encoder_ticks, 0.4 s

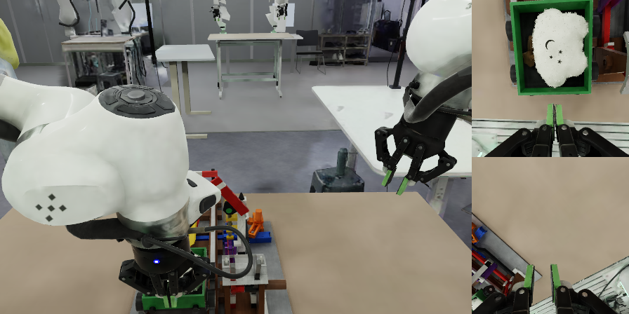R joints 6 -26 1 -133 11 114 46, 443 -316 240, 11 18 -98, -65 -73 -21, 19. L joints -90 -27 34 -145 33 124 -78, 287 75 124, 21 2 -98, 7 -100 -1, 0. Camera -108 -34 557, 90 1 -43, 1 -100 -1
2112,1756,2056,537,2173,3349,2566,19,1023,1735,2441,396,2421,3456,1166,0

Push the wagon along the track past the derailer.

2112,1756,2056,537,2173,3349,2566,19,1025,1746,2452,380,2421,3490,1169,0
